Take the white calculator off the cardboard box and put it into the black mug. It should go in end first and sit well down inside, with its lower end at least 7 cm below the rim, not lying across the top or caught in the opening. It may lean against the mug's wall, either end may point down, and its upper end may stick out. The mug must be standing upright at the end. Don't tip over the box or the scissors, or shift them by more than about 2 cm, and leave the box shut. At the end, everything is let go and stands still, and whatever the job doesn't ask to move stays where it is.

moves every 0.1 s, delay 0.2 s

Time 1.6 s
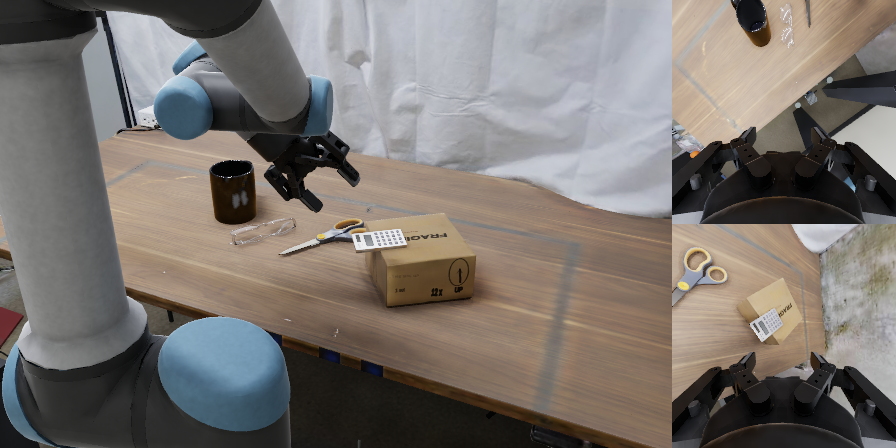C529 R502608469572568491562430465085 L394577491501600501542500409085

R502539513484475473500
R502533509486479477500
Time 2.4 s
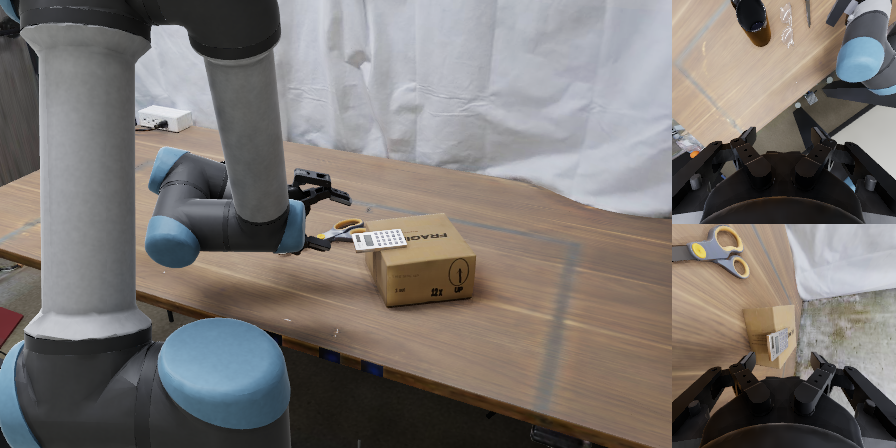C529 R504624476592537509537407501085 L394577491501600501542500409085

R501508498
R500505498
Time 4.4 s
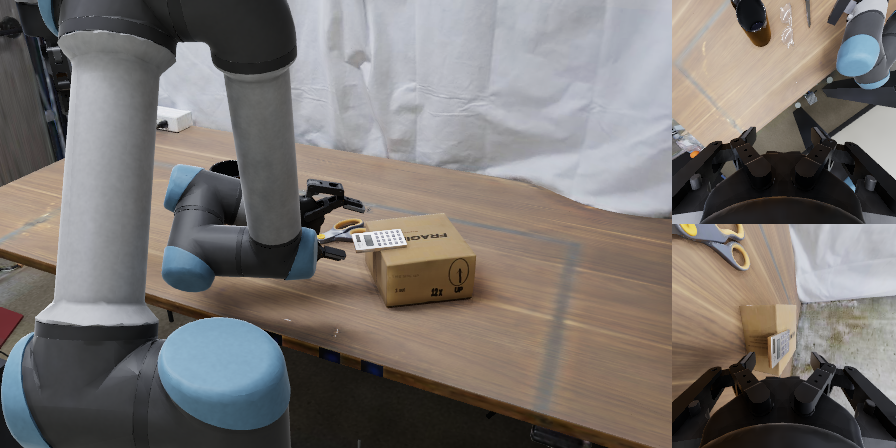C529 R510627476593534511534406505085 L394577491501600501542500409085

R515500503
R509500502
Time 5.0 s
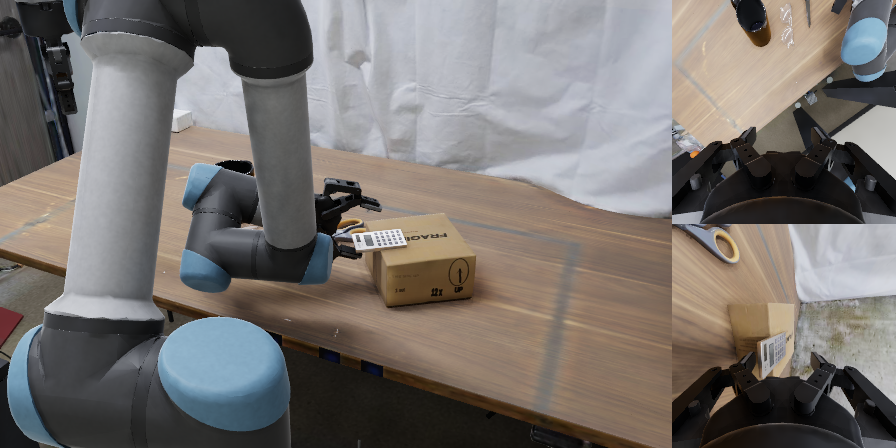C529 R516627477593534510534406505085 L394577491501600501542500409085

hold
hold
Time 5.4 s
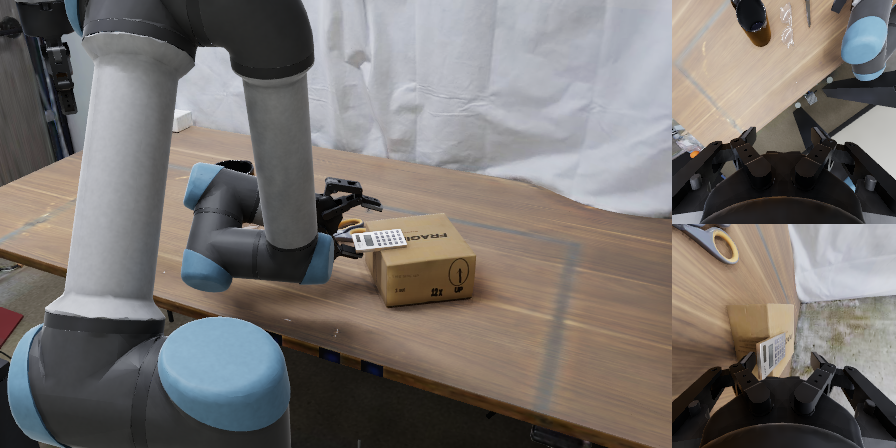C529 R517627477593534511534406505085 L394577491501600501542500409085

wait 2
R499499499500500500460
R499498499500500500460
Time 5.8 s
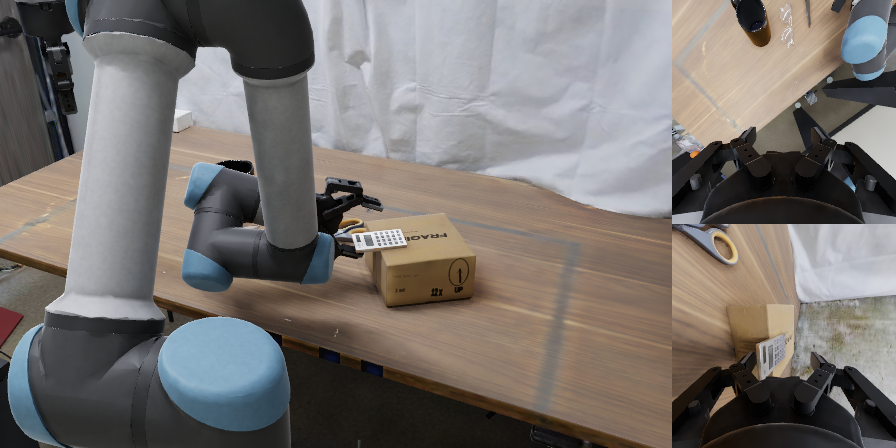C529 R517627478593534511534406505085 L394577491501600501542500409085

R500497499500500500460
R500495499
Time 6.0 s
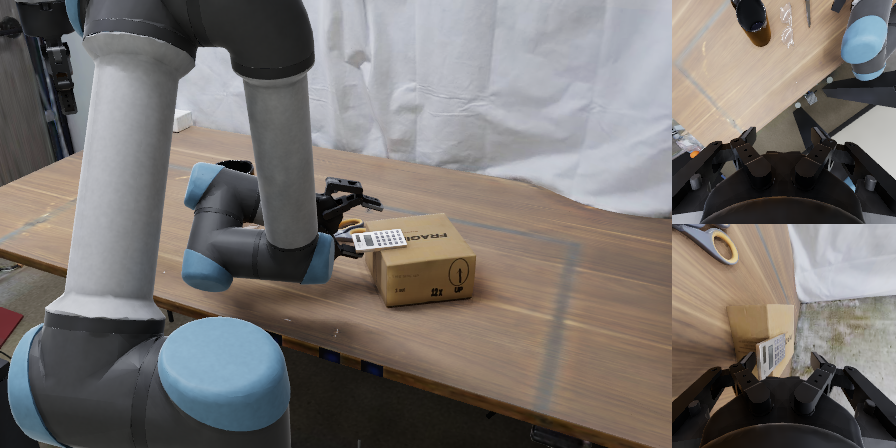C529 R517627477593534511534406505085 L394577491501600501542500409085

R500494499500500500460
R500494499500500500460
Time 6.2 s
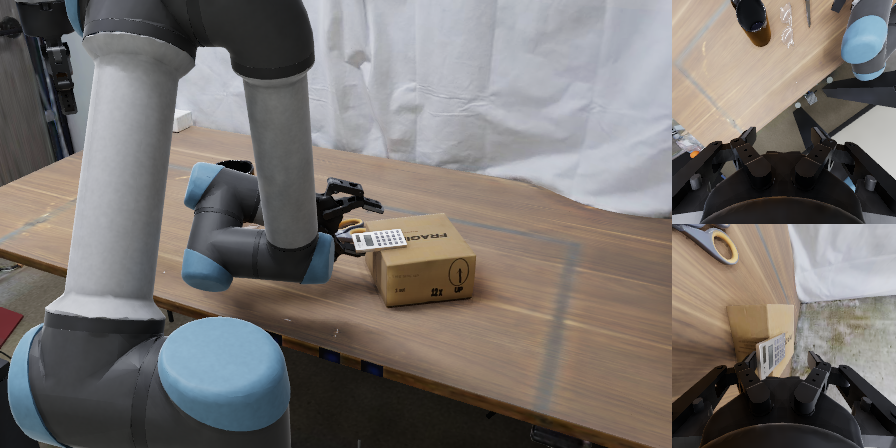C529 R517627477593534511534406505070 L394577491501600501542500409085

R500495499500500500460
R500497499500500500460
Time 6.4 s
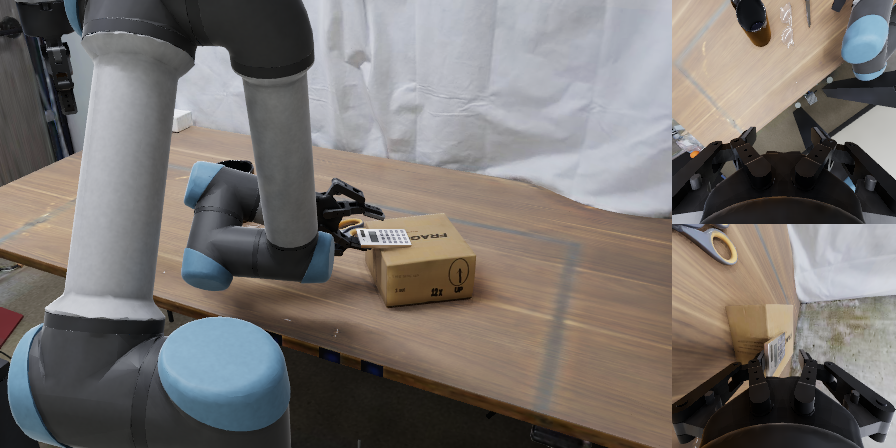C529 R517626477593534511534406505047 L394577491501600501542500409085

R500498499500500500460
R500498499500500500471
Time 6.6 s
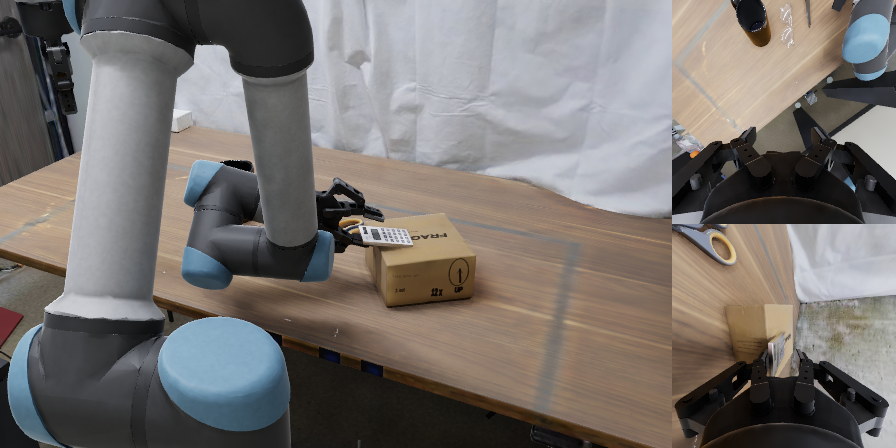C529 R517626477593534511534406505034 L394577491501600501542500409085

R500498499500500500485
R500499500500500500493
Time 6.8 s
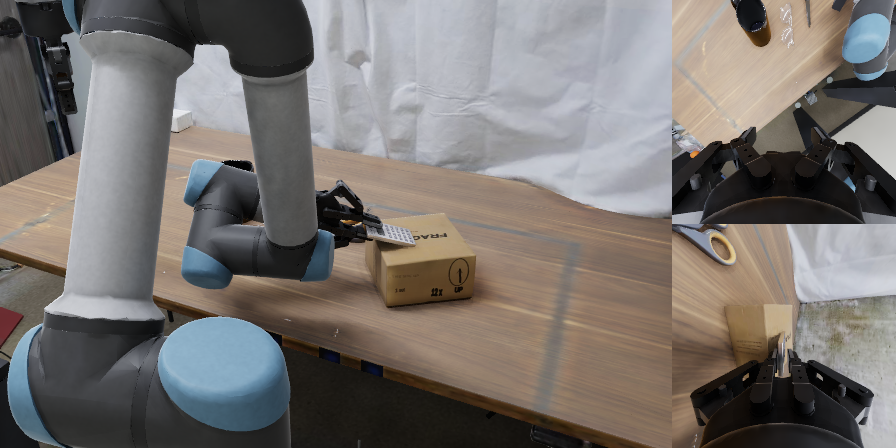C529 R517626477593534511534406505011 L394577491501600501542500409085

R500499500500500500493
R500500500500500500493
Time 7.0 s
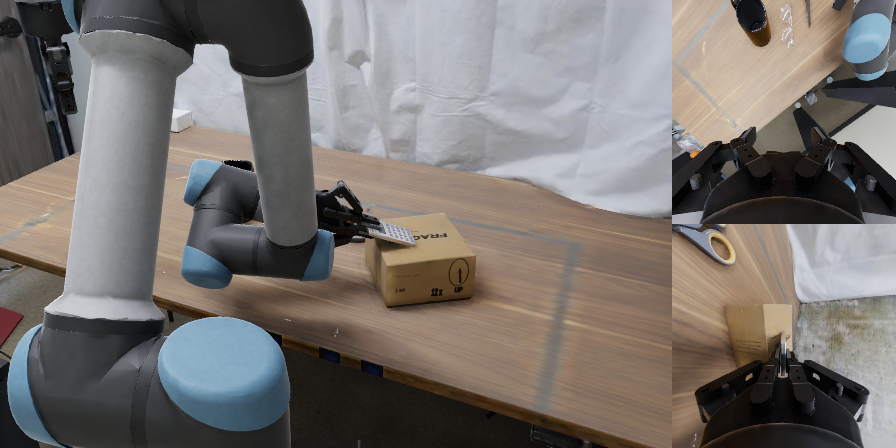C529 R517625477593534511534406505008 L394577491501600501542500409085

hold
R498492501500500502493
R496484503
R493476507499500507493
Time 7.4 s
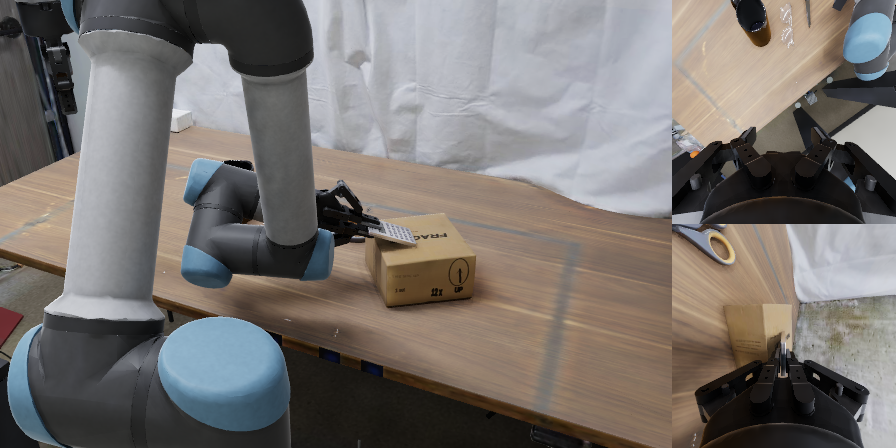C529 R517625477593534511534406505008 L394577491501600501542500409085

R489470510499500511493
R483466516498500516493
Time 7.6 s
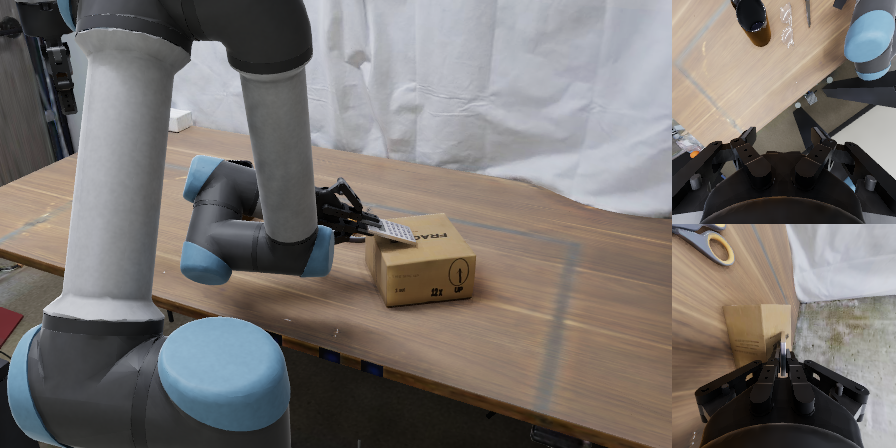C529 R517624477593535510535406505008 L394577491501600501542500409085

R477464521498500520493
R468462529498500524493
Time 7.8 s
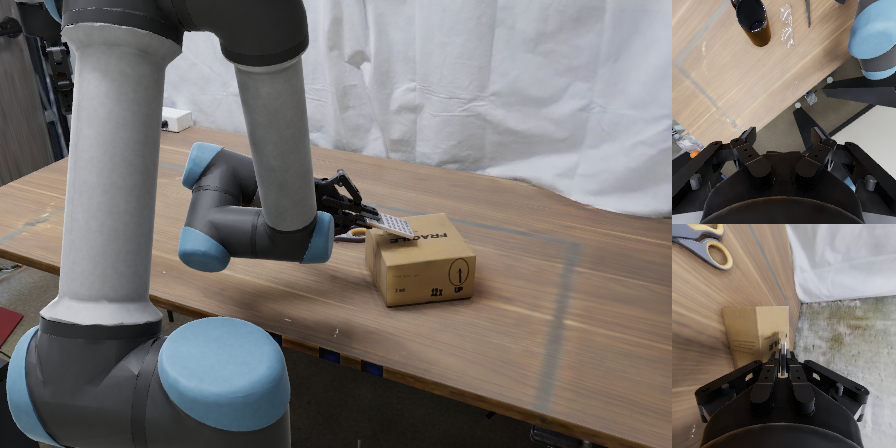C529 R516620479592539510538408505008 L394577491501600501542500409085

R460461535497500527493
R449462544497500530493
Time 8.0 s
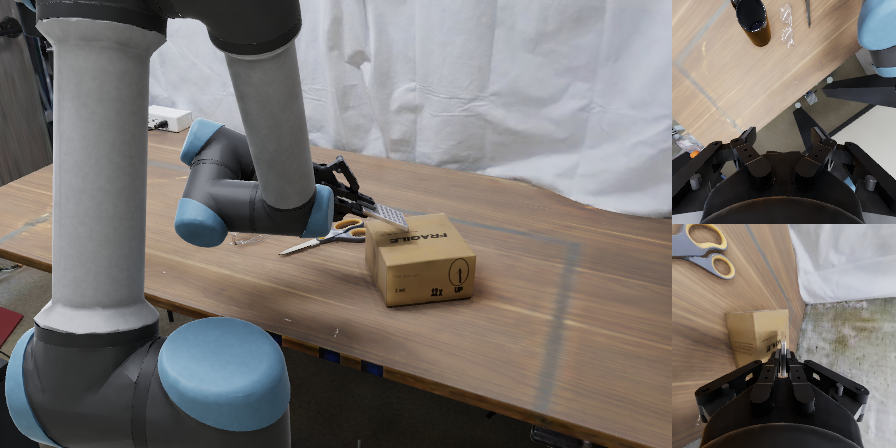C529 R514616481588546510546411506008 L394577491501600501542500409085

R439462552497501532493
R431466558497501533493
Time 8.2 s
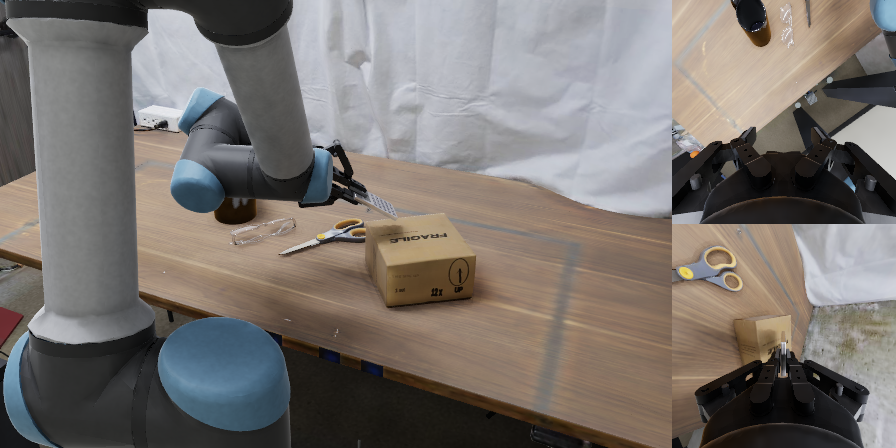C529 R509612485583555509555417507008 L394577491501600501542500409085

R426469562496501534493
R423474565496500533493
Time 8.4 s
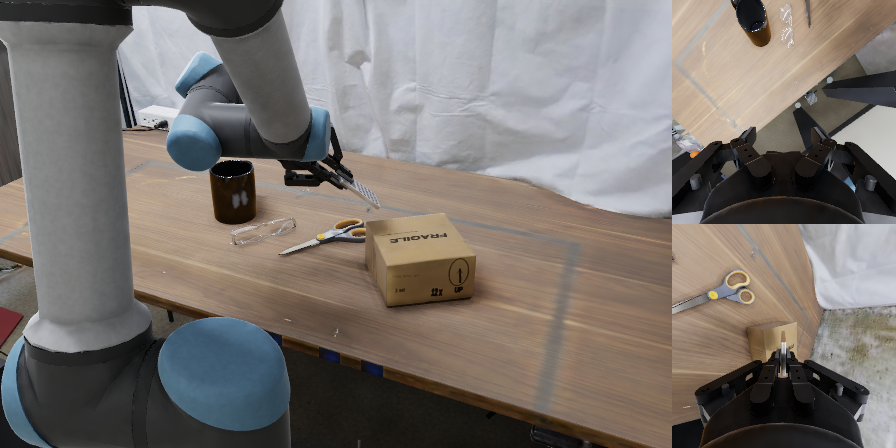C529 R503608491575566508565425508008 L394577491501600501542500409085

R421478568496500533493
R420484570496500533493
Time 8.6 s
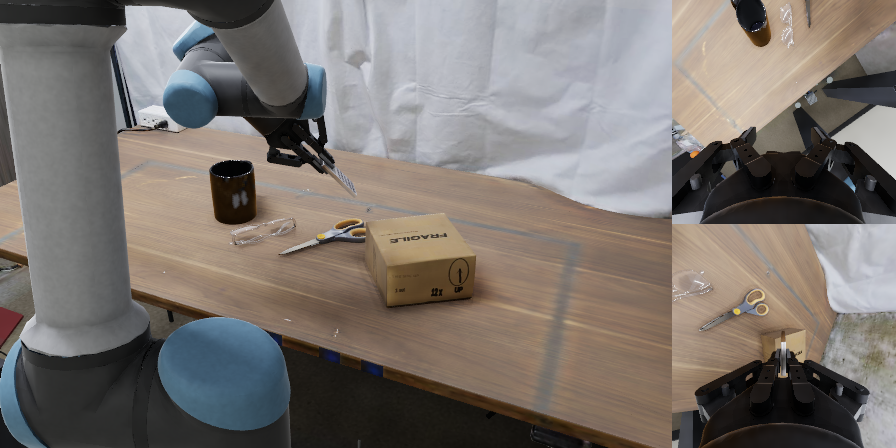C529 R495604499565576507575435509008 L394577491501600501542500409085

R420489571496500533493
R420495572496500534493
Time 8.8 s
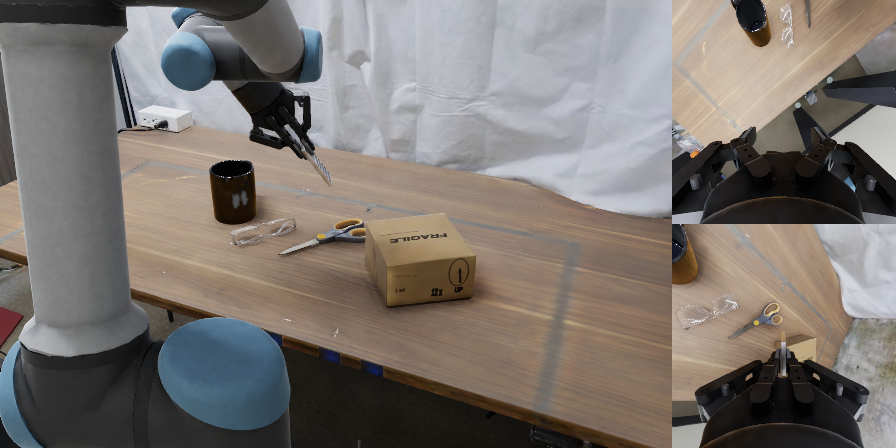C529 R486602507554584506584446510008 L394577491501600501542500409085

R420499573496500535493
R427504568496500534493
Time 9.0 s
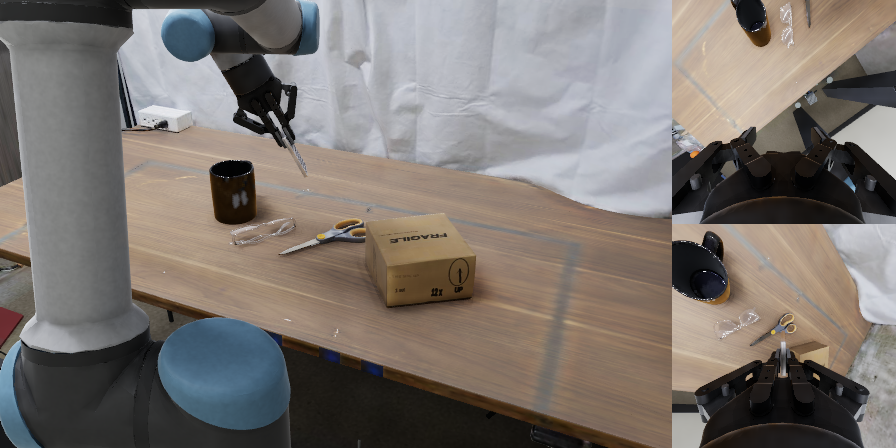C529 R476600515541591504590458511008 L394577491501600501542500409085

R433507563496500532493
R444509553497500526493
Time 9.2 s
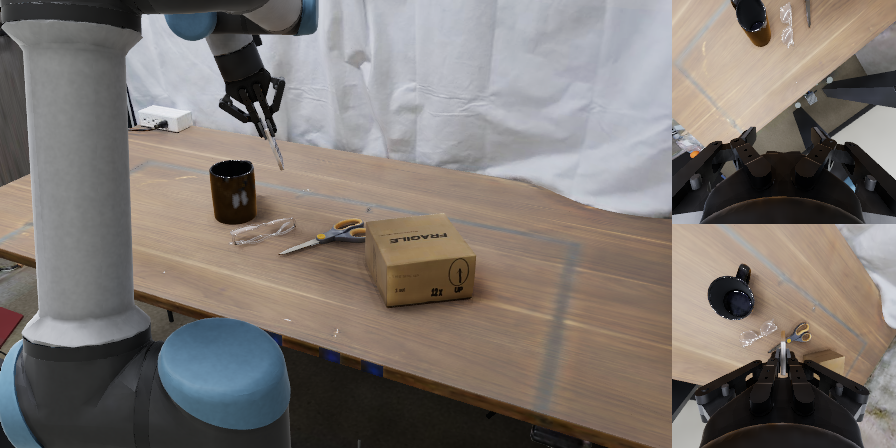C529 R467600524528596503595472511008 L394577491501600501542500409085

R453510544498500520493
R465510533499500513493
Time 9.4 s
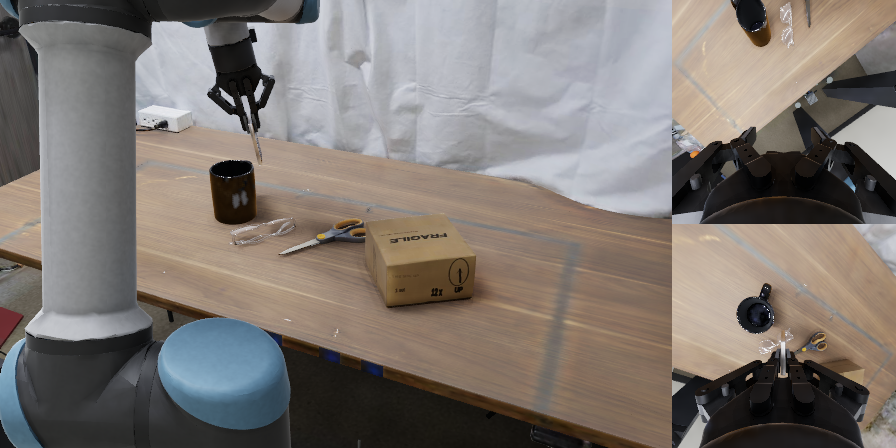C529 R459600532514599501598486512008 L394577491501600501542500409085

R474509524499500508493
R482507516499500504493
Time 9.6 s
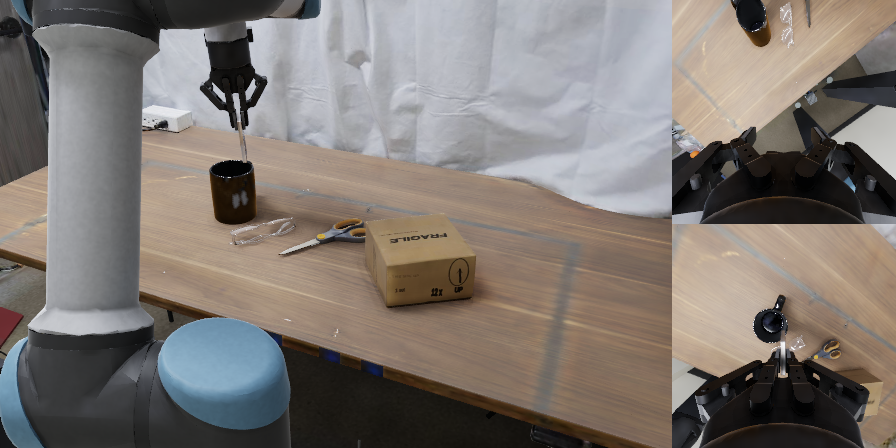C529 R453601537505600500599495512008 L394577491501600501542500409085

R488505510
R493504506
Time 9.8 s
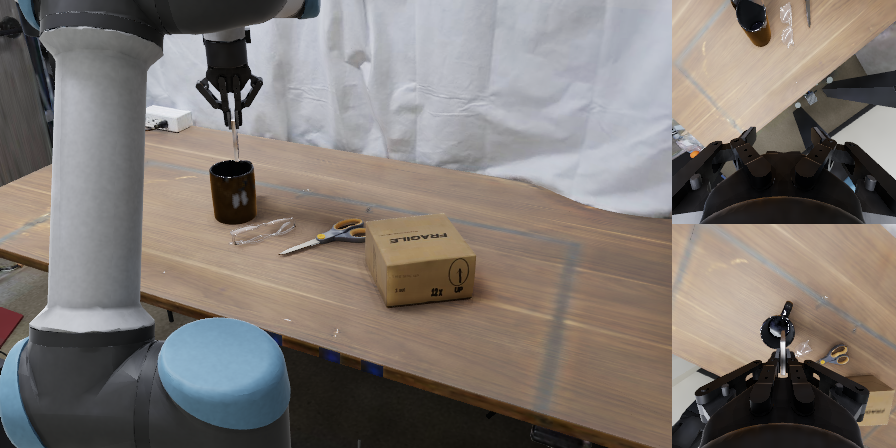C529 R450602540501600500599499512008 L394577491501600501542500409085

R495503503
R496503502
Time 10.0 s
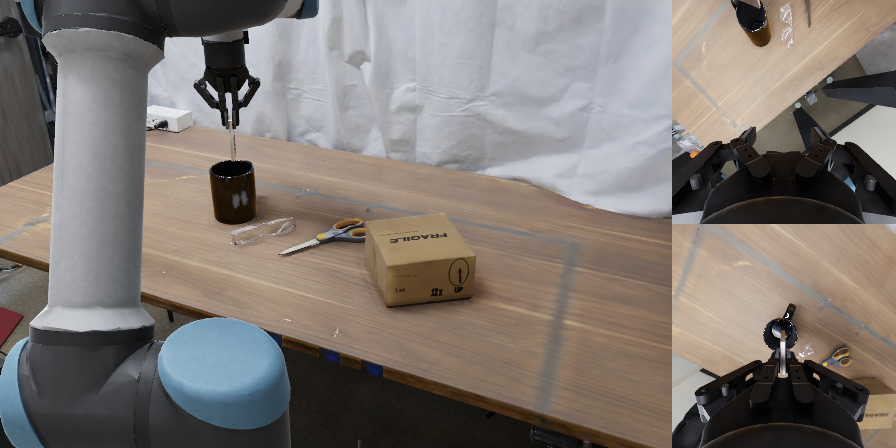C529 R449602542500600500599500511008 L394577491501600501542500409085

R497502501
R498502501
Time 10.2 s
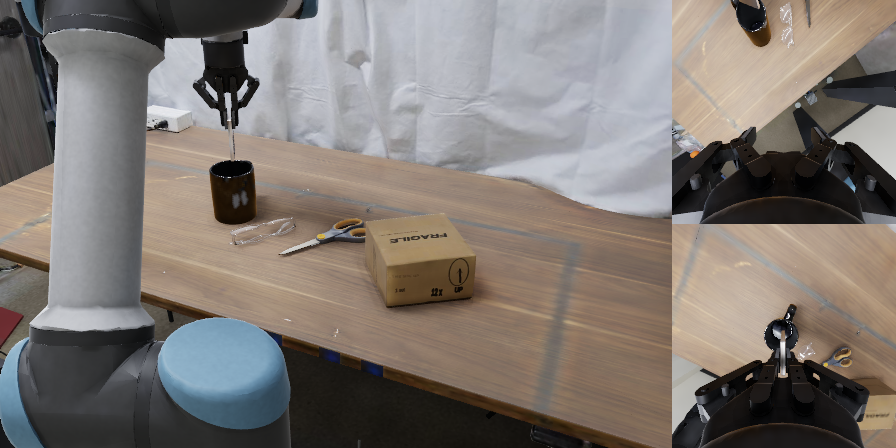C529 R448603542500600500599500511008 L394577491501600501542500409085

hold
hold
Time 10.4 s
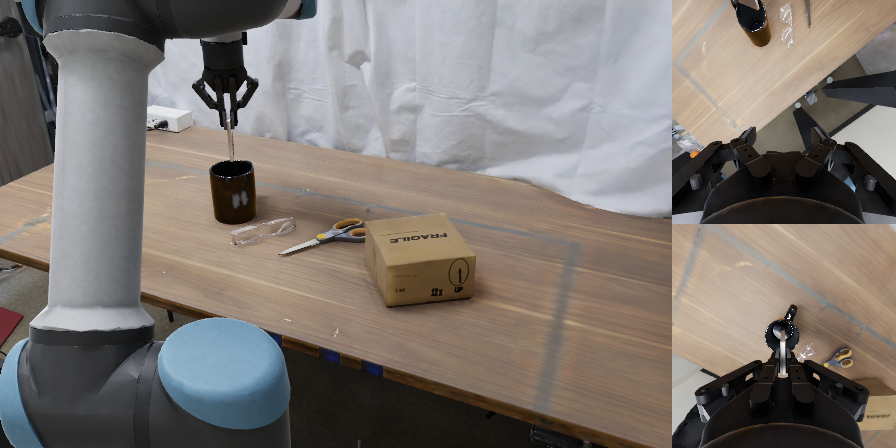C529 R448603542500600499599500512008 L394577491501600501542500409085

hold
hold
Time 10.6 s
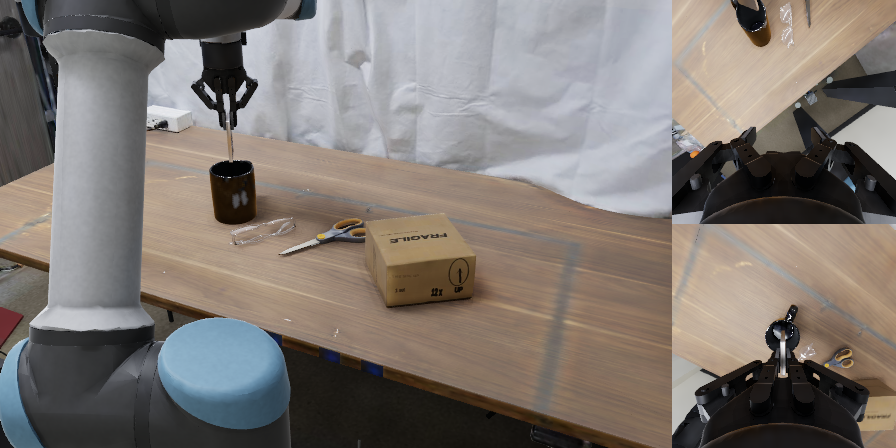C529 R448603542500600499599500512008 L394577491501600501542500409085

hold
R501503501
R500506502
R500514502
R500522502
R500535502
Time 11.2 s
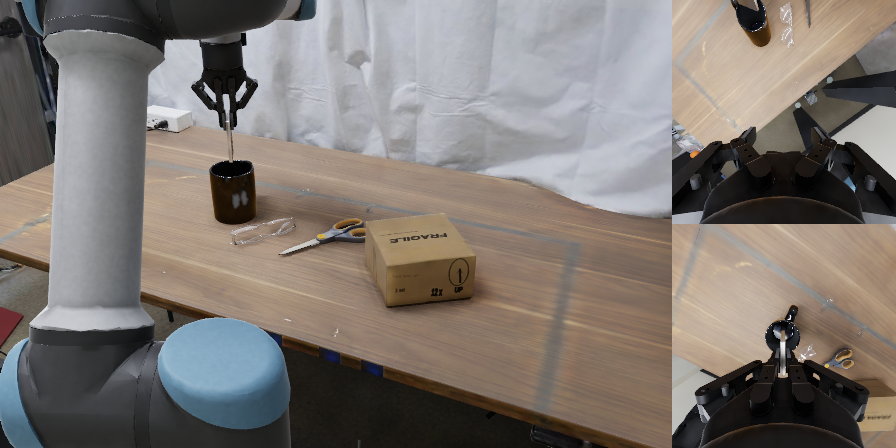C529 R447604543500600500599500512008 L394577491501600501542500409085

R500545501
R500552501
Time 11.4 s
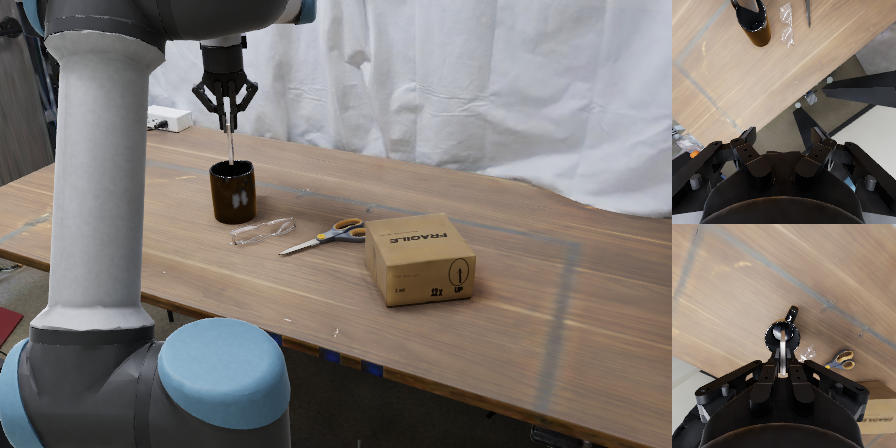C529 R447606543500600500599500512008 L394577491501600501542500409085

R500557500
R500555500
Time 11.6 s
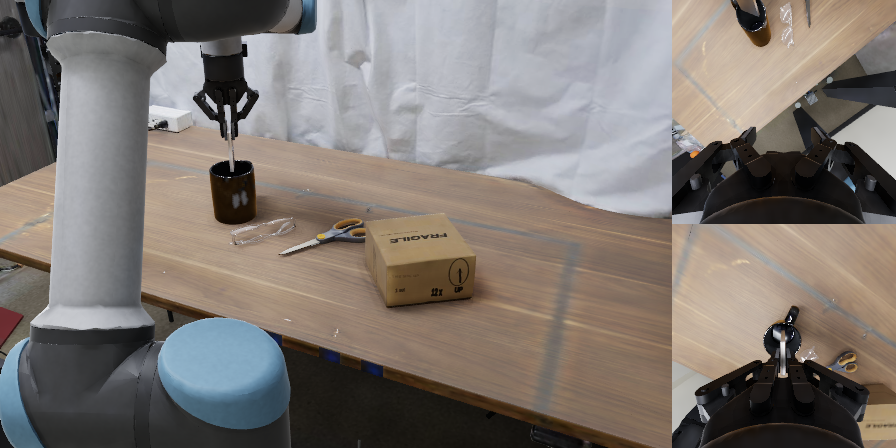C529 R448610543500600500599500512008 L394577491501600501542500409085

R500551499
R500544499
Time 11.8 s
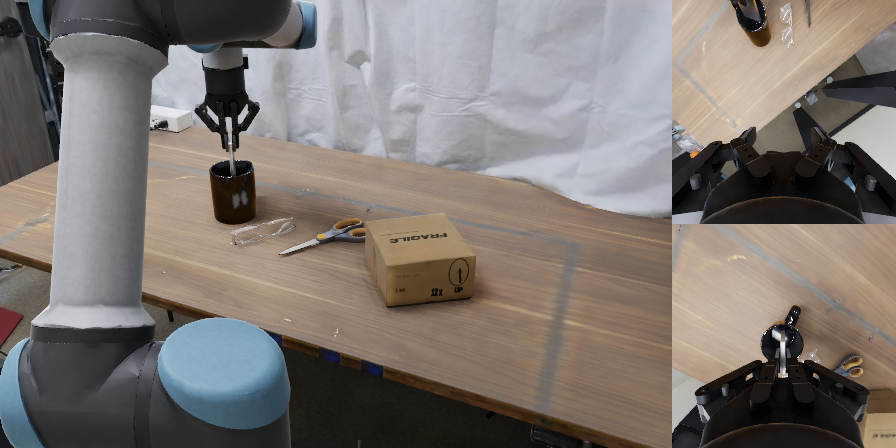C529 R448617544500600500599500512008 L394577491501600501542500409085

R500538499
R500531499
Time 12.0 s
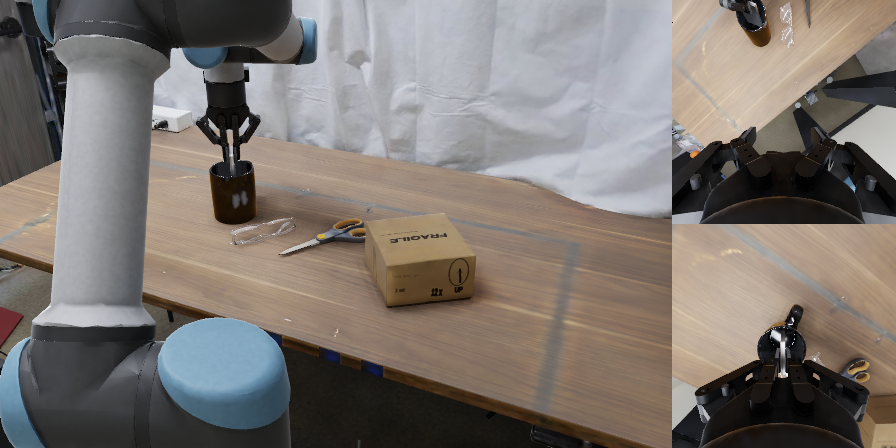C529 R448623544500600500599500512008 L394577491501600501542500409085

R500526499
R500520498
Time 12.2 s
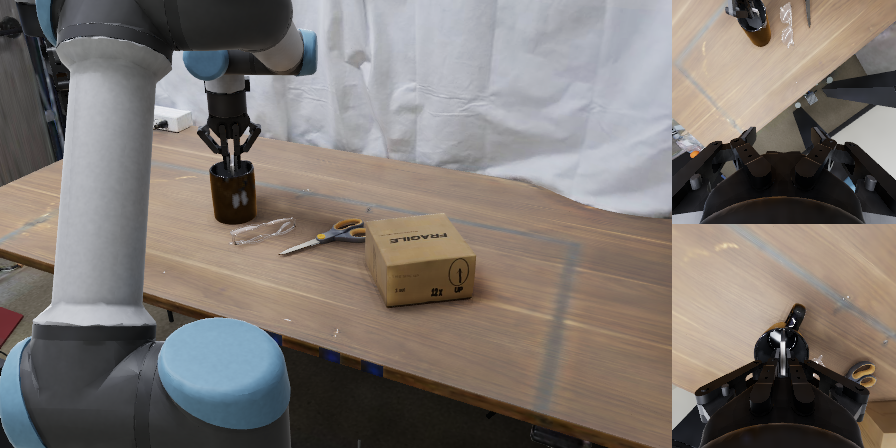C529 R448627544500600500599500512008 L394577491501600501542500409085

R500515498
R500511498
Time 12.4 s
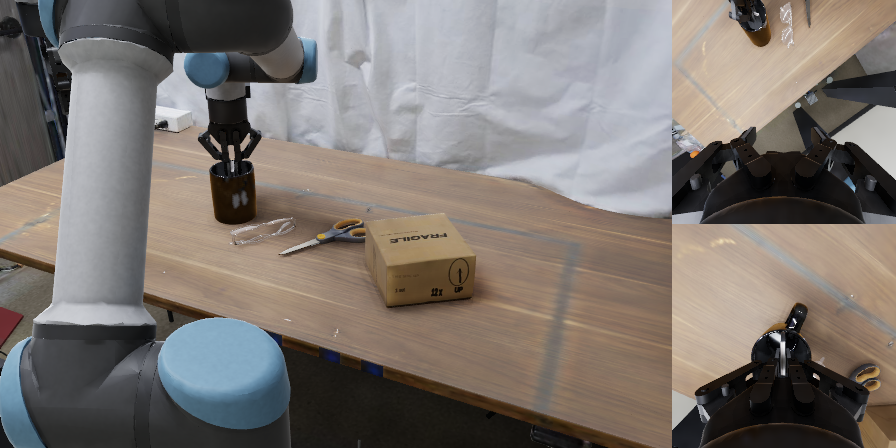C529 R448630544500600500599500512008 L394577491501600501542500409085

R500507499
R500505499
